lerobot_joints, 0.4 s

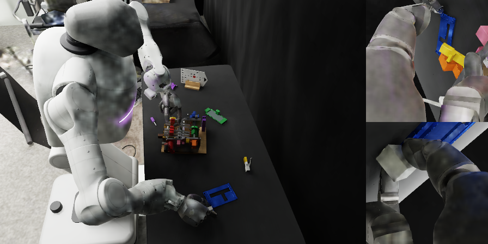R joints 50 -64 -2 88 -62 -60 -28, 429 -347 13, 58 29 -76, -36 93 7, 13, tips -42 -84 194, -41 -105 195, -24 -78 97, -5 -82 91, 16 -87 80. L joints 75 -51 -14 118 -23 -23 -23, 299 0 178, -26 -87 -42, 55 22 -80, 48, tips -50 67 199, -48 124 199, -25 77 99, -5 79 94, 14 83 85. Camera 259 -829 1058, 8 68 -73, 99 -12 0
{"right_j1.pos": 50.2, "right_j2.pos": -64.2, "right_j3.pos": -2.3, "right_j4.pos": 88.4, "right_j5.pos": -61.8, "right_j6.pos": -59.6, "right_j7.pos": -28.2, "right_grip.pos": 14, "right_thumb_x.pos": -41.8, "right_thumb_y.pos": -83.9, "right_thumb_z.pos": 193.9, "right_index_x.pos": -41.1, "right_index_y.pos": -104.9, "right_index_z.pos": 195.0, "right_middle_x.pos": -24.3, "right_middle_y.pos": -77.8, "right_middle_z.pos": 96.6, "right_ring_x.pos": -4.5, "right_ring_y.pos": -81.7, "right_ring_z.pos": 91.4, "right_little_x.pos": 16.2, "right_little_y.pos": -87.3, "right_little_z.pos": 80.5, "left_j1.pos": 75.5, "left_j2.pos": -50.6, "left_j3.pos": -14.3, "left_j4.pos": 117.6, "left_j5.pos": -23.2, "left_j6.pos": -22.9, "left_j7.pos": -23.1, "left_grip.pos": 51, "left_thumb_x.pos": -49.7, "left_thumb_y.pos": 66.8, "left_thumb_z.pos": 198.9, "left_index_x.pos": -48.2, "left_index_y.pos": 124.3, "left_index_z.pos": 199.0, "left_middle_x.pos": -25.3, "left_middle_y.pos": 76.8, "left_middle_z.pos": 99.3, "left_ring_x.pos": -5.3, "left_ring_y.pos": 79.2, "left_ring_z.pos": 94.0, "left_little_x.pos": 13.7, "left_little_y.pos": 82.8, "left_little_z.pos": 84.6}

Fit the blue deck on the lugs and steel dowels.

{"right_j1.pos": 50.2, "right_j2.pos": -64.7, "right_j3.pos": -2.0, "right_j4.pos": 89.3, "right_j5.pos": -62.6, "right_j6.pos": -59.5, "right_j7.pos": -29.0, "right_grip.pos": 0, "right_thumb_x.pos": -41.8, "right_thumb_y.pos": -83.9, "right_thumb_z.pos": 193.9, "right_index_x.pos": -41.1, "right_index_y.pos": -104.9, "right_index_z.pos": 195.0, "right_middle_x.pos": -24.3, "right_middle_y.pos": -77.8, "right_middle_z.pos": 96.6, "right_ring_x.pos": -4.5, "right_ring_y.pos": -81.7, "right_ring_z.pos": 91.4, "right_little_x.pos": 16.2, "right_little_y.pos": -87.4, "right_little_z.pos": 80.4, "left_j1.pos": 75.5, "left_j2.pos": -50.6, "left_j3.pos": -14.3, "left_j4.pos": 117.6, "left_j5.pos": -23.2, "left_j6.pos": -22.9, "left_j7.pos": -23.1, "left_grip.pos": 52, "left_thumb_x.pos": -49.6, "left_thumb_y.pos": 67.0, "left_thumb_z.pos": 198.9, "left_index_x.pos": -47.9, "left_index_y.pos": 123.5, "left_index_z.pos": 198.9, "left_middle_x.pos": -25.3, "left_middle_y.pos": 76.8, "left_middle_z.pos": 99.3, "left_ring_x.pos": -5.3, "left_ring_y.pos": 79.2, "left_ring_z.pos": 94.0, "left_little_x.pos": 13.7, "left_little_y.pos": 82.8, "left_little_z.pos": 84.6}
